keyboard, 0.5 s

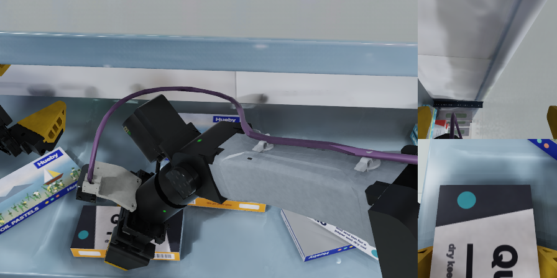R -131 541 344, -65 76 2, 4 2 100, 72. L -213 333 430, 56 -13 82, -21 -98 -1, 92. Camera 558, 0 72 70, 100 0 0

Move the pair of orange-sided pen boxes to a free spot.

R> d1 f1 w1 x41
